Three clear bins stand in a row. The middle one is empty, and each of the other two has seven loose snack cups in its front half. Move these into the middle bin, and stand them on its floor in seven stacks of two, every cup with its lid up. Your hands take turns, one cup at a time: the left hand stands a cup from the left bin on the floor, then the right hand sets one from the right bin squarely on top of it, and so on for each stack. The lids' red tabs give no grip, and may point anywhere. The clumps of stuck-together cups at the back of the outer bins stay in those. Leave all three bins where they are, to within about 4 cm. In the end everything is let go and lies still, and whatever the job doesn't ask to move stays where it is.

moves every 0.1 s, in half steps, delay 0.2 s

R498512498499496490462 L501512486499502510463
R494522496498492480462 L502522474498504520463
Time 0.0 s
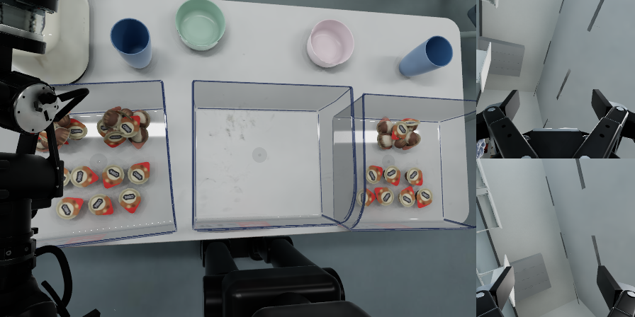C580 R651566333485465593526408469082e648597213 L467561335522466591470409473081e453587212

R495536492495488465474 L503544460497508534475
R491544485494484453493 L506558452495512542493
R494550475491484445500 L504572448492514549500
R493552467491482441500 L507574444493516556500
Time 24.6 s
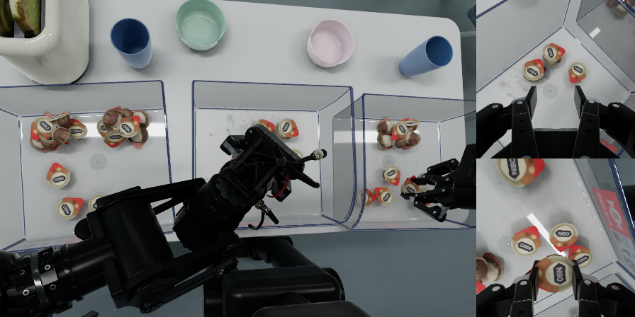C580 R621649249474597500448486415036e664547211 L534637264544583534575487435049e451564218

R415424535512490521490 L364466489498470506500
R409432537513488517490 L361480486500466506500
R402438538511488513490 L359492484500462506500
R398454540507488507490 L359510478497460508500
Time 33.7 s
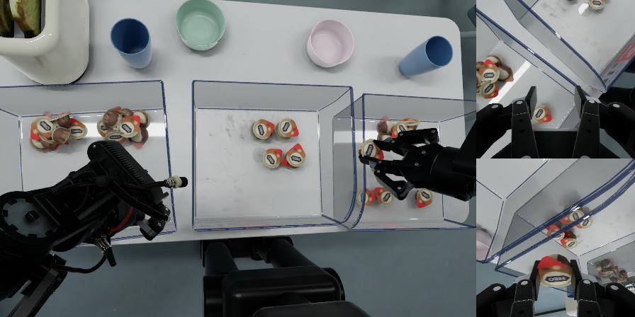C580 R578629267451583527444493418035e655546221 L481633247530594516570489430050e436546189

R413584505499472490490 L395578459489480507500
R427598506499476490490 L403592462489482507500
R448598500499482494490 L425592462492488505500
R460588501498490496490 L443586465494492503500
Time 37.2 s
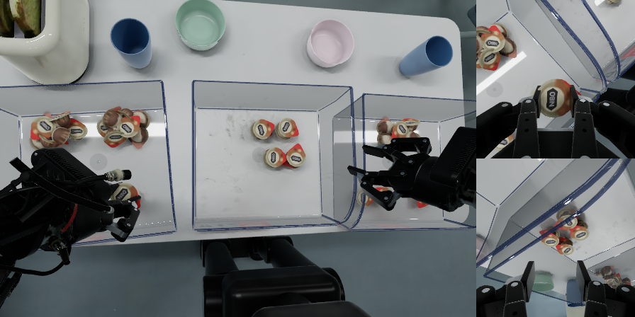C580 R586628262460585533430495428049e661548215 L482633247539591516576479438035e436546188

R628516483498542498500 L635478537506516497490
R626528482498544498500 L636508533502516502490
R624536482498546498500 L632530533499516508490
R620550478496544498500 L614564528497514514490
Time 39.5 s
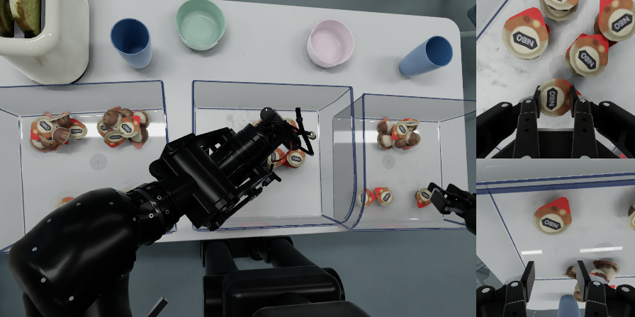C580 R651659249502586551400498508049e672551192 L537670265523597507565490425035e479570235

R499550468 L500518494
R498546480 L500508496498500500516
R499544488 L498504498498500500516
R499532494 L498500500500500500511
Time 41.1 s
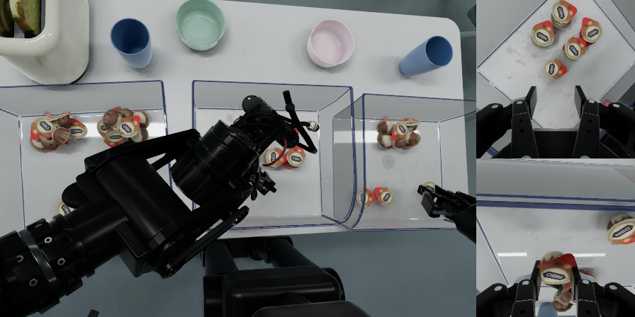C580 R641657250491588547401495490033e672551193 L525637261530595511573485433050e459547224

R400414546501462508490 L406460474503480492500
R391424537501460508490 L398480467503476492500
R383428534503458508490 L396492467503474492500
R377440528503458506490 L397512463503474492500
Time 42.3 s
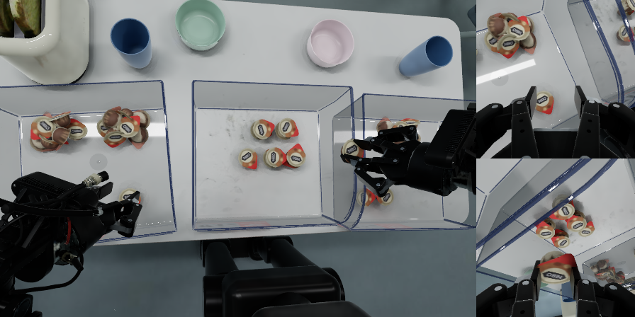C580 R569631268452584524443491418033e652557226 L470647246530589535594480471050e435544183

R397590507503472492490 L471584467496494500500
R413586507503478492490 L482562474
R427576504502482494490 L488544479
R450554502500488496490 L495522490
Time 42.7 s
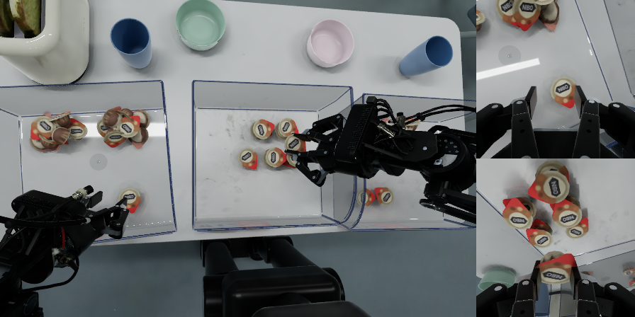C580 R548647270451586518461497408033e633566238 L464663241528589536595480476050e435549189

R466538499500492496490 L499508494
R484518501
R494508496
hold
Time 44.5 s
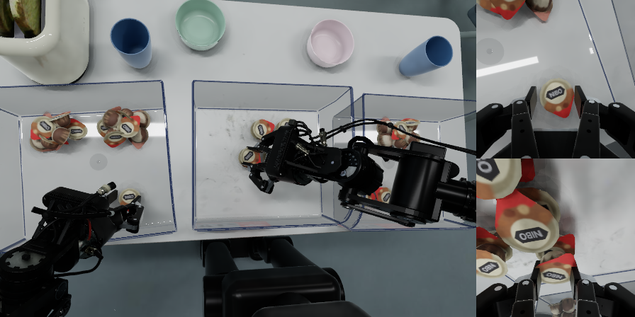C580 R534667266452587516467499406033e615579239 L471671243528589536595480476050e437556198

R500498500500500500512 L502508500500500502474
R500496500 L498500502500500502474
R510478499 L502496502500500500485
R520462502 L502496502502500500493
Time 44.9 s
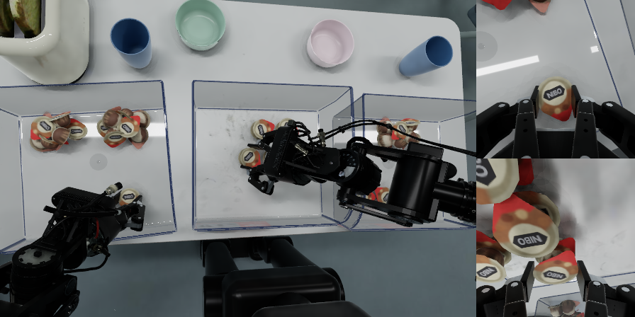C580 R533667265452587515467498406049e616579239 L471674242527590535595481476032e438558199

R534438503 L505474506502500500493
R542420500498500500500e562460501 L509450509500500500493
R556404499496500500500e573446496 L515414517500504498490
R566398498496502502500 L518392524500508498490
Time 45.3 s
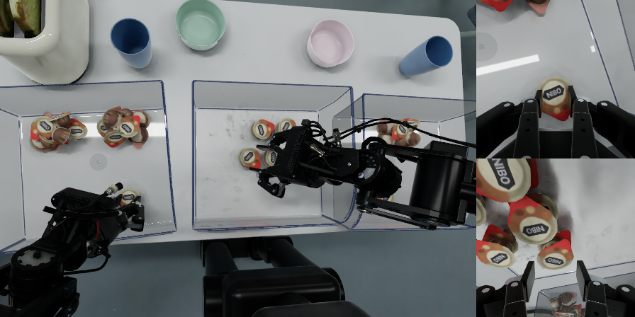C580 R540656264453587514467497406049e624572239 L472669242527590534595481476032e437554196

R581404493494502500500 L528372528500514498490
R589414487492502499500 L538362525498518500490
R600430484492504497500 L562366525498522498490
R608444481492508495500e577430448 L582374523498526496490
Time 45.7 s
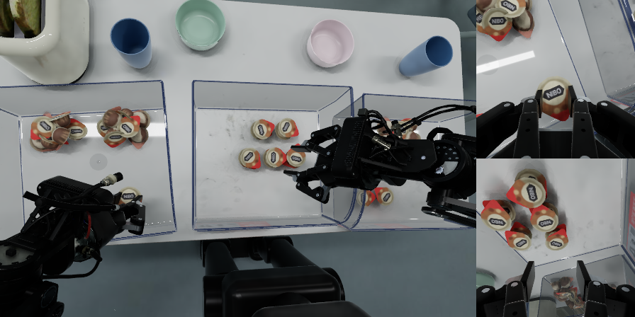C580 R555637261453588508467491406049e639560235 L477646244530592526593479469032e436545189

R614462477490510495500e571436440 L609406517498530498490
R618476478491510493500 L631434515500530498490
R621494474489514491500 L644478506500532498490
R621508472489516489500 L646508506504532498490
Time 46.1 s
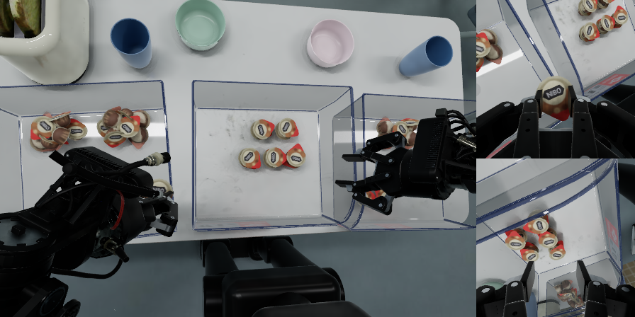C580 R578629255456590504461485409049e654549224 L498627247537591517585474454032e439541194

R619526472489516489500 L641538498504530498490e562528620
R615540469489518489500 L635558495504526498490e573548616
R603560470489518489500 L625582494504522498490
R595572472489518489500e514504475 L617594496506520500490
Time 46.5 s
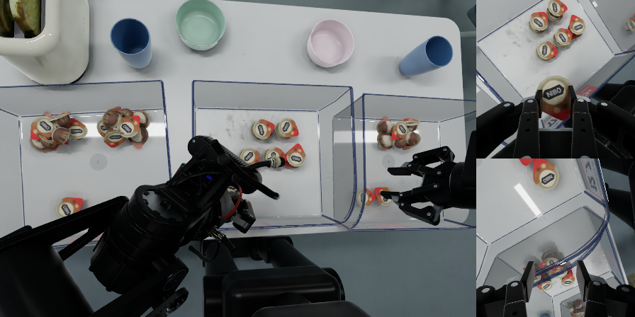C580 R602634249463593501450481415049e663546212 L527632248541590513574476437032e451545215

R583588471491516489500 L603610493504516500490
R574596474493514489500 L595618492504512500490
R558592475493510493500 L577610492504508500490
R546582480496506496500 L567596492502506500490
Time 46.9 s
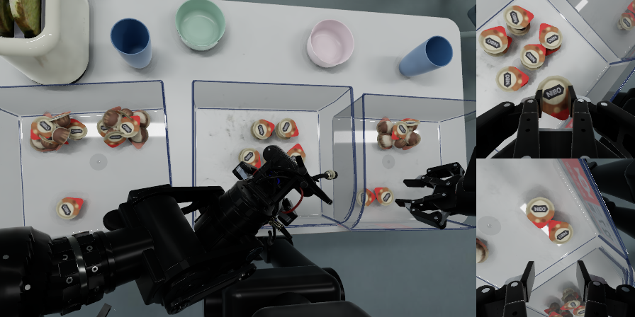C580 R619652244470595499440480423049e666549208 L549653249542590514566480428032e468560231

R531560485 L547570494
R521540486 L533548495
R510518495 L516522499
R506506499 L504508498
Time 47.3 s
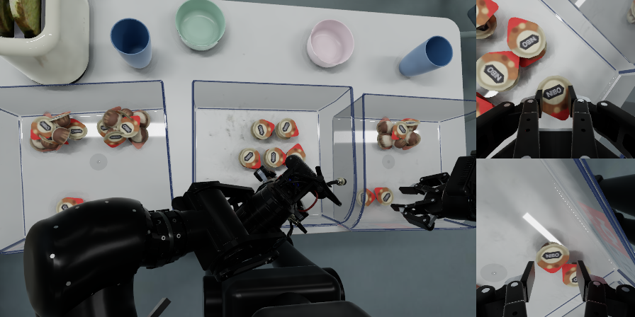C580 R626664241471596498438480424049e666554210 L559668248543589514564480426032e480572235

hold
hold
hold
hold
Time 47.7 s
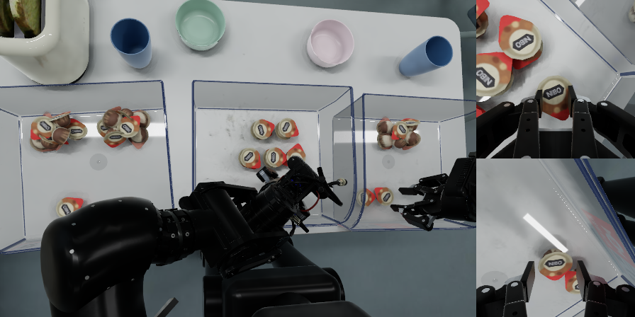C580 R627665241472596498438480424049e665556211 L560669248543589513564480426032e482574235

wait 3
R485514509 L500514500
R472526520 L500528500
R477532512 L498526498
R488534503 L500514498
R494526498 L500504500500500500519
R496518498 L500502500500500500519
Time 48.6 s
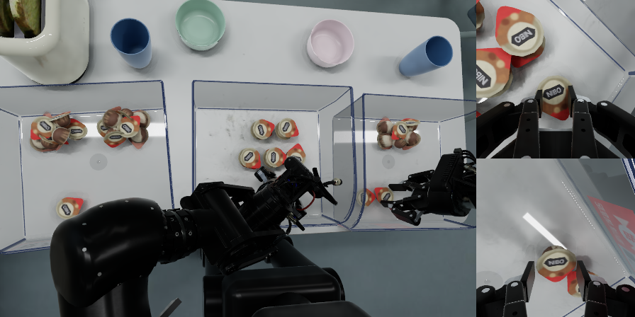C580 R623671243472596498438480424049e663559214 L560673248543589514564481426032e483576234

R500506500500500500475 L500498500500500500513
R500500500500500500475
R502496502500500500484 L486478501e476492496
R502496502500502500489 L470460501e458476495
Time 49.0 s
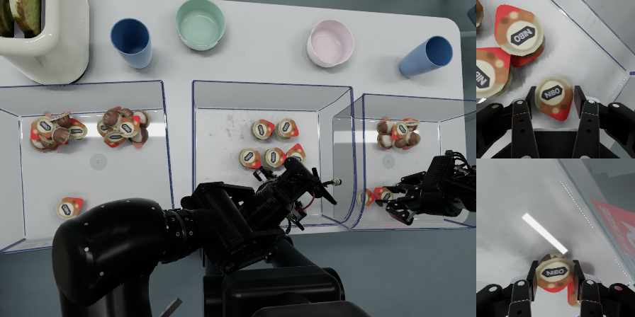C580 R622673242471596498438480424035e663561215 L560673248543589513564480426050e481575234

R500478500500502500489 L452432502500496498500
R500458500500500500489 L440410503500494500500
R490430505504500502490 L427390506500490500500
R481410508506500504490 L421378505500486498500
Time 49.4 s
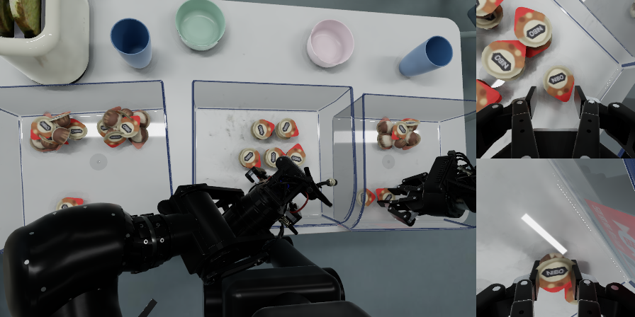C580 R622669241471596497438479425035e664558213 L551661247543590513566479428050e471568231

R463396513507500509490 L411382505500482498500
R450390518509498511490 L403390504500478500500
R436394521509496513490 L387412505500472500500
R428400522509498513490 L377428504500470500500
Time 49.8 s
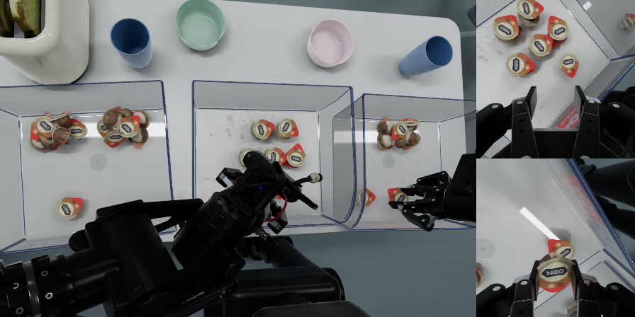C580 R615650243466594500439478423035e666550208 L533639246541590516575477437050e454552220

R416412523509498511490 L364458499498464502500
R409422527509498511490 L360482498498460504500
R398444524505496506490 L358510494496456506500
R394462521 L360528492496454506500
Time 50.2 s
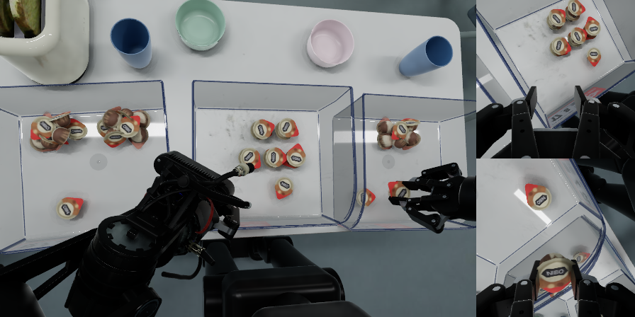C580 R598631247458591504442477422035e664545210 L506629247535591524588477458050e440544198

R390492517500496498490 L362546489493452507500
R390516517500498494490 L366556489495450508500
R401548512497498490490 L371568485495452508500
R409568506493498487490 L373576481495454510500
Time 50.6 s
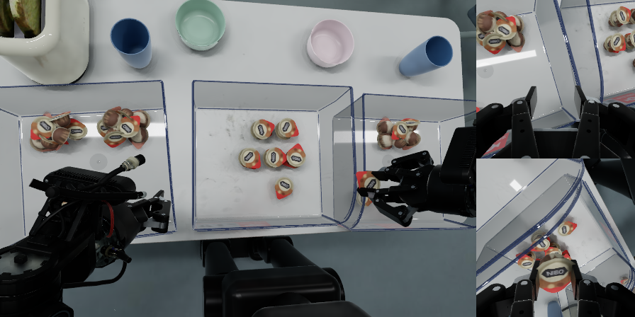C580 R576629251459591505441478423035e653547224 L478637246521592532598481490050e435543183

R424588500491500487490 L377582480495460510500
R432598498491500485490 L383588478495464508500
R446592496491502487490e407546536 L397582479496474506500
R452580496495500492490e420542521 L413574479496484506500
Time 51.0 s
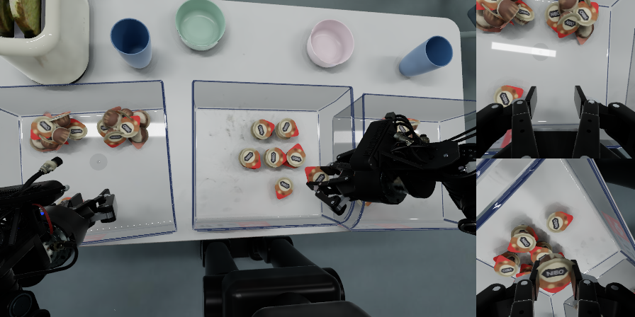C580 R559648253469595499438479424035e632556238 L450656243505594534597487522050e435546184

R466556495 L439554485498492504500
R474538496 L459538489
R488518499 L480518494
R498506498 L492506495
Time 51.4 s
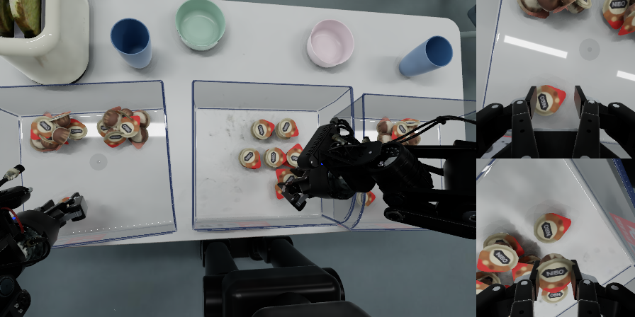C580 R552658252472596498438480424035e621562242 L439665241502594534596489527050e435549188

L502500500
hold
R517512485 L502506494
R533526469 L503514488
R528536474 L503520482
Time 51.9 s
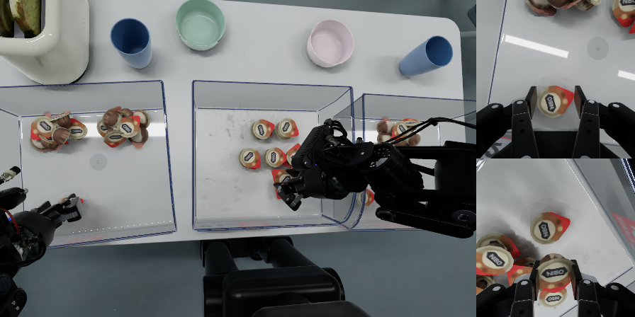C580 R552660251471596498438480424035e620564242 L438666241501594534596489527050e435550189

R513536489 L505518482
R504528498 L503524490
R500520498 L504532494
R500508500500500500515 L502528496
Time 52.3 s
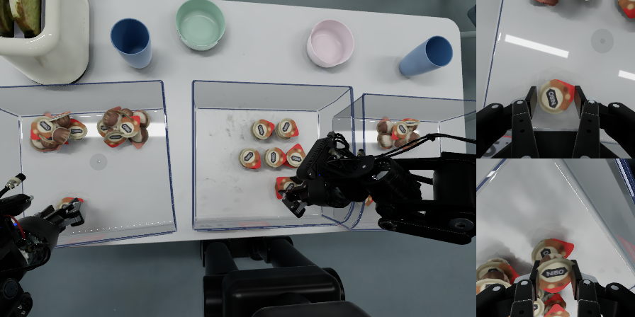C580 R556667248472596498438480424035e623567241 L439670238501594534596489527050e435552190

R500502498500500500515 L502518496
R500498500500500500511 L500506498500500500475
R500496500 L500500500500500500475
R500476502 L500498500500500500485
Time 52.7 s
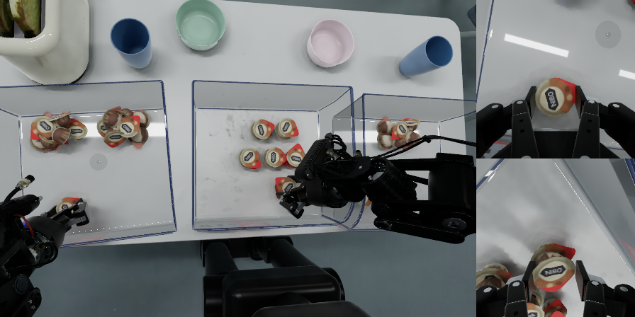C580 R556668248472596498438480424048e623568241 L439674238501594533596489527040e435555193

R500458504 L500498500500500500492
R501432510504500502500e524462498 L513482507500500500492
R505412510e532448497 L529466516500502500492
R517396513508502505500 L551440532500508498490
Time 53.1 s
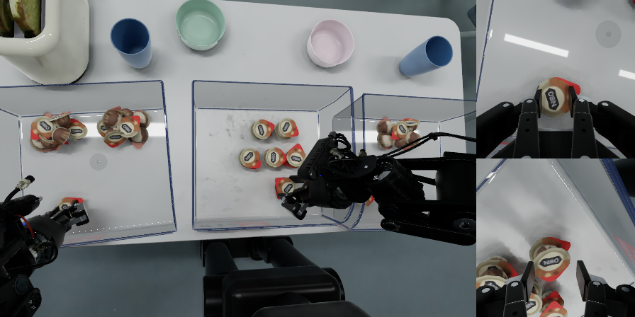C580 R556660248472596498438480424049e625563240 L440673238501595532596490528033e435553192

R529388516511502507500 L563420537498512498490
R551398516511506509500 L577400541498520496490
R567408516511508509500 L583390539499526494490
R585428511507514509500e592444433 L592390534501532492490
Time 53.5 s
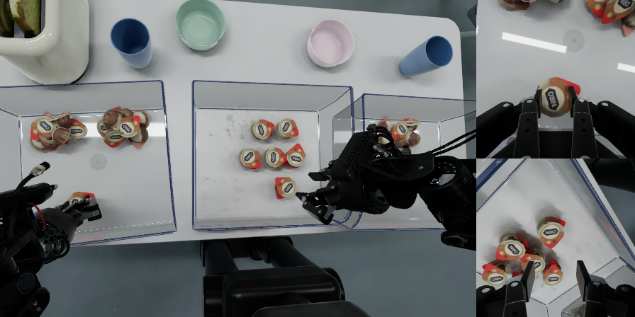C580 R562639250467594504437481425049e637551235 L452659242505596528598489519033e435548188

R593444512507518509500e593458419 L596396528500538494490
R607470511507524507500 L605408521499542494490
R612486507507528507500 L613416517500544494490
R610516505503534506500 L624434510502546494490
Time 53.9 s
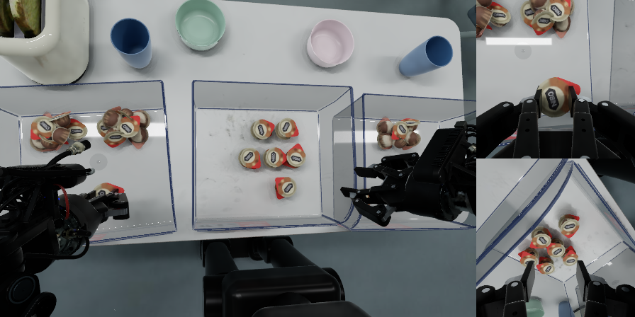C580 R581627252462592513430481431049e655543221 L471639246516596523599485494033e436543186

R606536505501538506500 L630448507504546494490
R589566497500538504500 L634472503504546496490
R571584496500540502500 L636490501506546499490
R545600492498536500500 L635520497506542500490
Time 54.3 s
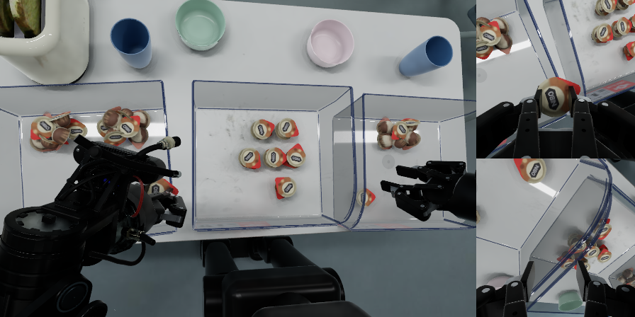C580 R602634254463589526416480450049e666545207 L497628248526595517591481463033e440542198

R525608492498532500500 L631540495506540500490
R503602488496520500500 L615570492504538502490
R495592488496512500500 L603590497506532502490
R493564491498506500500e488552521 L585612493504526502490
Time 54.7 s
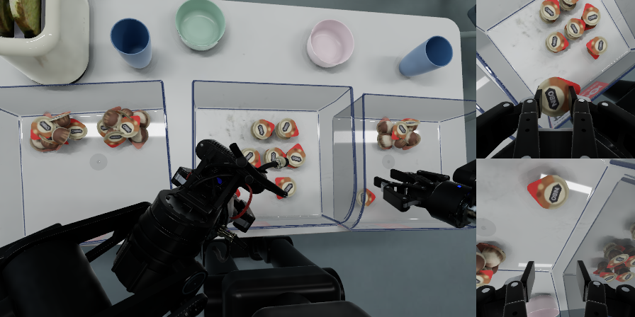C580 R607657254470589534406479472049e666555210 L526638248530594515575486436033e454549220

R495546492e493540509 L573622492502522502490
R496520500 L555614489500514502490e575574542
R498506500 L545600492500508502490e566564528
L529572494
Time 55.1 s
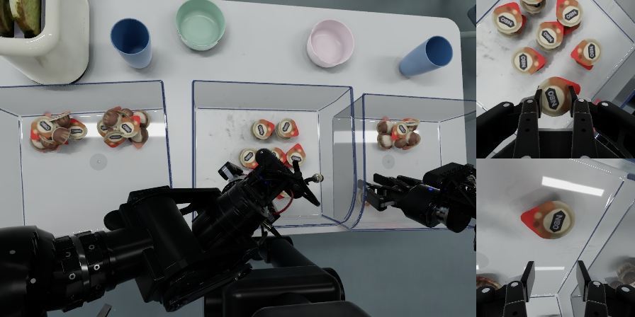C580 R607665252471590534406479474049e664561213 L539661248531594514566489426033e468562231

L522550496
L512524497
L504508498
hold
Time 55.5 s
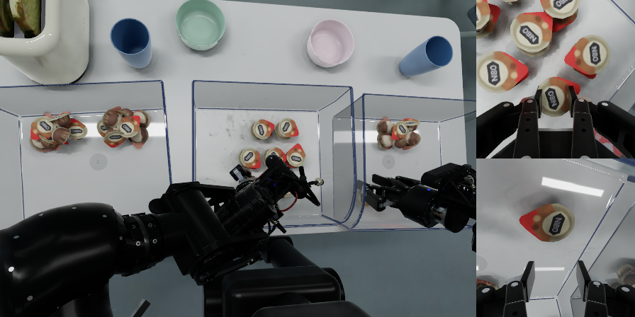C580 R606665252471590534406479474049e664562213 L543669248530594513565489425033e474568234

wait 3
R511510465 L508516501
R522522430 L514530501
R517536435 L510524497
R504540470 L504514496
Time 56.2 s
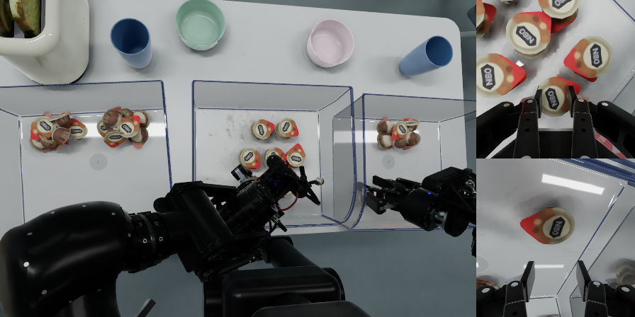C580 R608667246471589535406480473049e665563212 L544672248530594513566490425033e476570234

R497530492 L502506500500502500518
R497520492 L500502500500502500518
R498508496500500500475 L498498500500500500513
R500502496498500500475 L498496500
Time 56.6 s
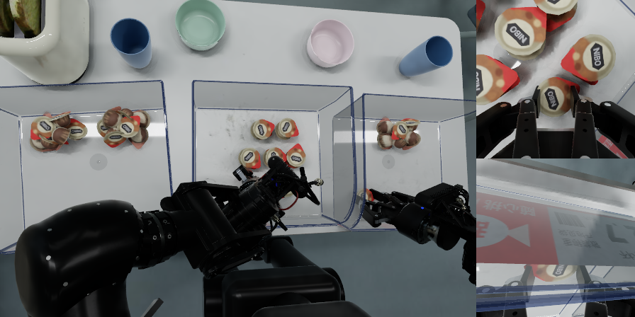C580 R608672243471589534406479474049e665566211 L545674248531594513565489425047e477572234

R500500498498500500485 L492480503
R500498498500500500491 L483464507
R498474500500498500491 L473438514
R496452502498498500491 L465420515502504498500
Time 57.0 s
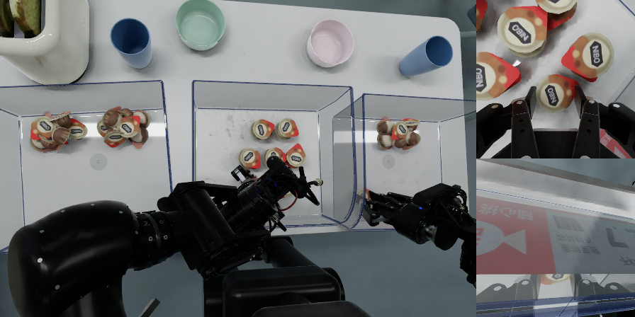C580 R608673243471589534406479474034e665565211 L543671248531594513565489425050e474568233

R494416505498492504490 L458404519504506496500
R494390503498486506490 L452398518504504496500e444414469
R490372505499478510490 L446396520506502497500
R480364504497468514490 L436400521508502497500
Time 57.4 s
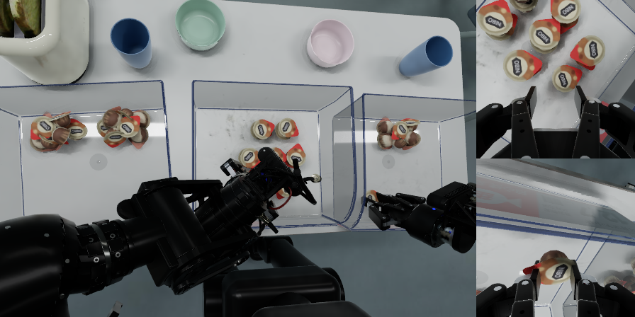C580 R607657242467590529408477468034e667556206 L535653250533594512563488423050e464556229

R451372506499464512490 L426410522510498495500
R425382508501462512490 L420418525512494495500
R389424505501458510490 L410434525514490495500
R371464511505460506490 L403444526515488493500
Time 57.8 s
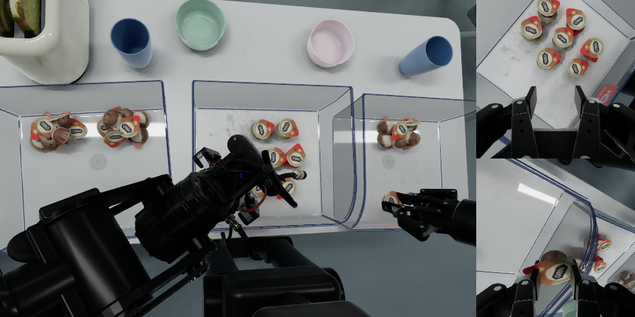C580 R597632241453587515422467447034e668546202 L521635254536592518562491422050e451544216

R363508509506460502490e435542625 L396460523512486495500
R366534513506464499490e415558623 L392470523514482495500
R373558509504470494490 L389480507514480495500
R378568514507474493490 L389488489512482495500
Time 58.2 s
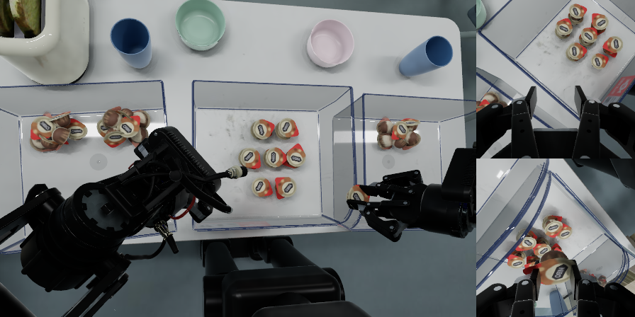C580 R570631245448585506439469427034e655551221 L500626259537588530568496427050e440541197

R384580516507478491490 L408490468506488497500
R392590519507482489490 L425488460504490498500
R407584512505488492490 L451486468502494498500
R419572507500494496490 L470488477
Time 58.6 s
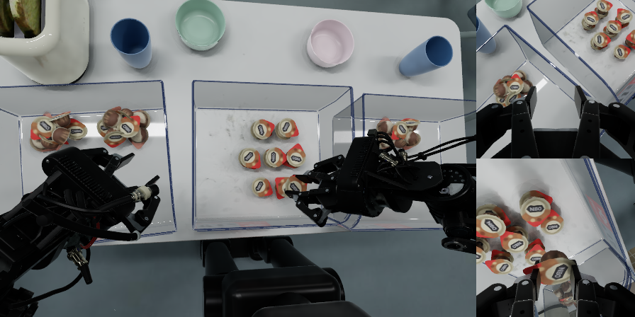C580 R546647250454589504450478416034e633563238 L481624254535585539574500433050e435542179

R441552505 L485492491
R460534503 L494496500
R482518500
R494506498e496514498
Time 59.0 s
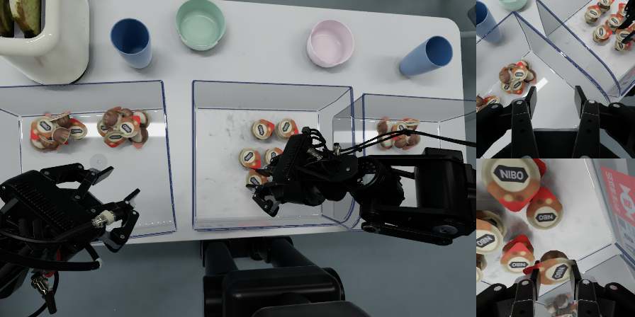C580 R533658252455589504452479415034e617571241 L477623251536585539575499434050e435542172

hold
hold
hold
hold
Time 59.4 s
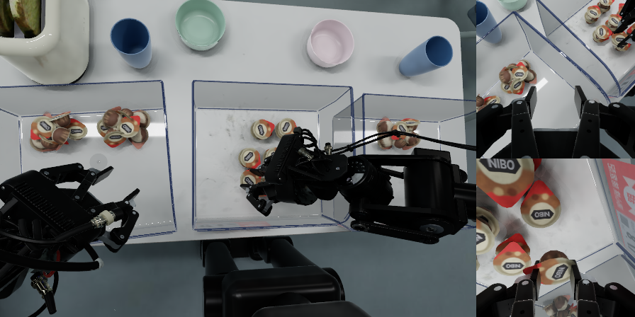C580 R532658252455589503452479415034e617573240 L477623251536585539575499434050e435542172

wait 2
R536514483
R571526468
R556538475
R521538490
R504528496
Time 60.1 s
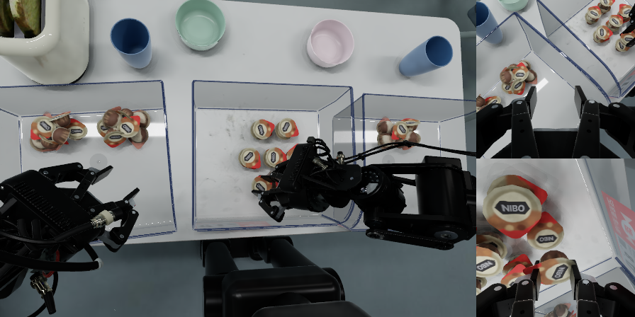C580 R541664248455589504452479415034e622575239 L477623251535585540575499434050e435542172

R500520496
R498508498500500500517
R498502498500500500517
R500500498500500500512
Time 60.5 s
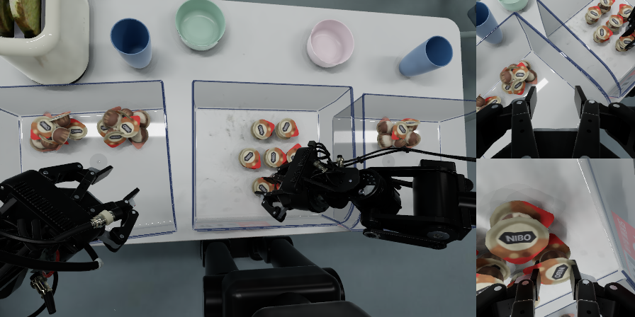C580 R542667248455589503452479415037e623577239 L477623251535585540575499434050e435542172

hold
hold
hold
hold
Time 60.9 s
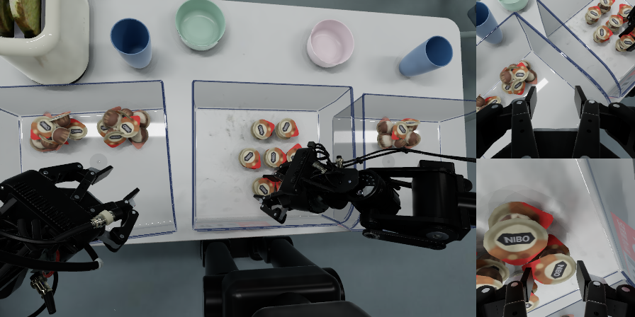C580 R542667247455589503452479415049e624576239 L477623251536585539575499434050e435542172

R500498500
hold
R510478503
R520458506
R531428515506500502500
R541408515508502503500e567452490
R558396521512506505500e584446477
R570392524513508507500
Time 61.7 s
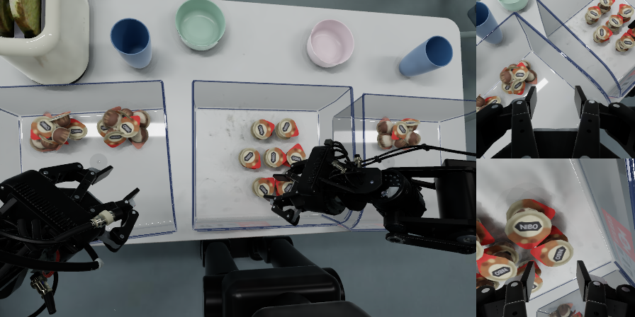C580 R548654249455589505451481415049e633569237 L477623251536585539575499434050e435542172

R588402529516514505500
R598412532516518503500
R612430531514522499500
R618442532514524497500
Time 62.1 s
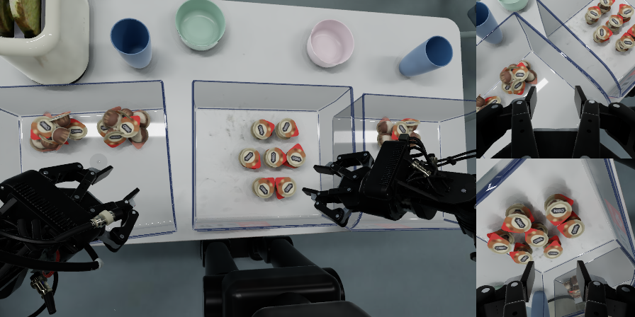C580 R565634254453586518444487418049e650557227 L477623251536585539575499434050e435542172

R624454530512524495500
R628462529512524495500
R617472522508520495500
R603482513504514496500
